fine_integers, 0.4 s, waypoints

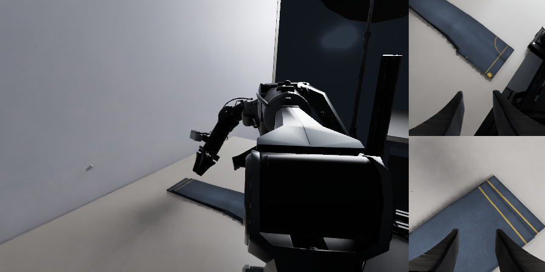R 480 -143 72, 23 55 -80, 80 -57 -17, 38. L 104 91 253, 29 -60 -75, -77 -61 19, 29. Camera -127 648 513, 56 -77 -30, -81 -59 0
47984,-14340,7176,-23775,-11459,-6478,3780,10364,9093,25314,23515,-10385,7475,2943

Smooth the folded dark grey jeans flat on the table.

49295,-14064,6618,-23346,-14859,-6158,3904,9408,13700,23115,21835,-12688,10025,3054
